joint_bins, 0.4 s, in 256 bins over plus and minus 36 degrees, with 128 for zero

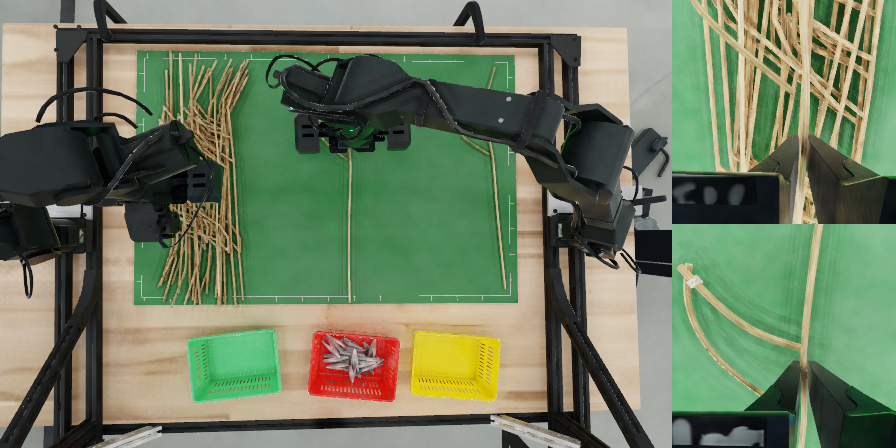R joints -21 134 108 -64 0 67, 163 -44 44, 0 1 -100, 3 -100 -1, 4. L joints 21 79 47 -53 1 109, 78 243 92, 2 -10 -100, -2 100 -10, 4. Camera 0 0 703, 2 -3 -100, -1 -100 3

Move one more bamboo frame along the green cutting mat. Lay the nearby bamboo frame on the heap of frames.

141 152 167 116 127 129 0 128 128 128 128 128 128 0
